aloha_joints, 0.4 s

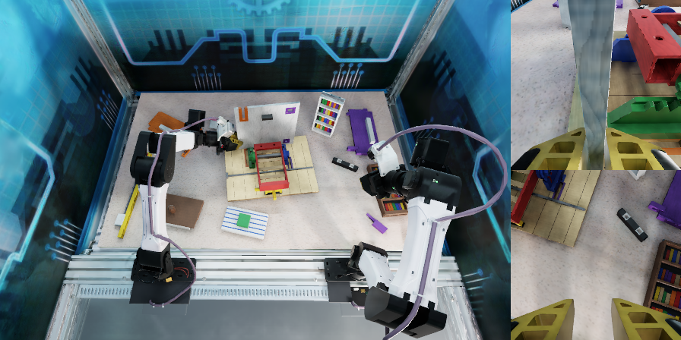R joints -20 54 68 -78 -24 -39, 199 -304 254, 53 25 -81, 43 -90 0, 22. L joints -9 132 82 -1 66 48, 460 74 56, 10 -94 -33, -99 -11 0, 8. Camera -152 -7 942, 48 2 -88, 0 -100 -2
[-0.158, 2.310, 1.432, -0.011, 1.146, 0.846, 0.08, -0.351, 0.936, 1.192, -1.360, -0.423, -0.675, 0.23]

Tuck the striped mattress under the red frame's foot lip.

[-0.085, 2.356, 1.545, -0.300, 1.231, 1.090, 0.00, -0.351, 0.936, 1.192, -1.360, -0.423, -0.675, 0.25]
